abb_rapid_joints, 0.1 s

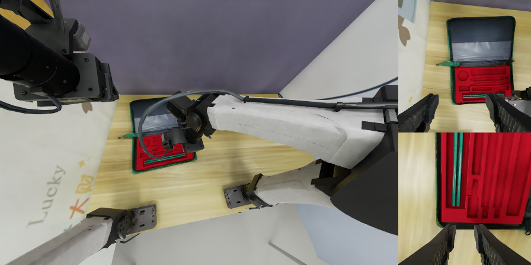R joints 41 93 63 -51 -8 -54, 218 -8 84, 1 20 -98, 100 9 3, 20. L joints -15 78 98 -84 -8 -14, 276 180 317, 46 1 -89, 1 -100 -1, 50. Camera 53 13 518, 44 -17 -88, -18 -98 9
T_ROB_R: MoveAbsJ [40.9,93.3,62.5,-50.9,-8.0,-53.9], vmax, fine, tool0;
T_ROB_R: g_MoveTo 20.4;
T_ROB_L: MoveAbsJ [-15.3,77.6,98.1,-83.8,-7.8,-13.9], vmax, fine, tool0;
T_ROB_L: g_MoveTo 50.4;

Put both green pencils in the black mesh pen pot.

T_ROB_R: MoveAbsJ [42.3,94.2,59.2,-43.0,-12.8,-49.5], vmax, fine, tool0;
T_ROB_R: g_MoveTo 19.9;
T_ROB_L: g_MoveTo 50.2;
